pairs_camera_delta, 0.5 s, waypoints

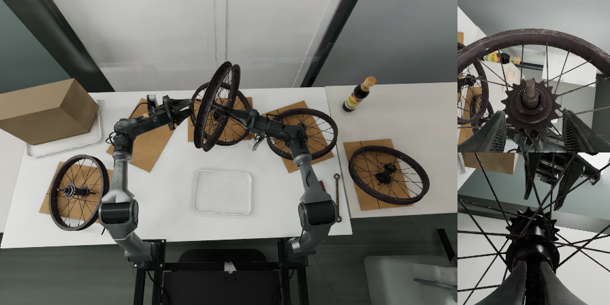R 20 -132 914, -92 -37 15, -6 -23 -97, 9. L -141 -157 913, 87 -39 29, 7 -49 -87, 44. Camera 1193, 1 -35 -94

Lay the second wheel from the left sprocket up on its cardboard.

R: position x=+0 y=+0 z=+0 rotation rx=-0.1 ry=+0.1 rz=+0.0 grip=-9 | L: position x=+35 y=-15 z=+14 rotation rx=-0.5 ry=+0.1 rz=-1.1 grip=-1
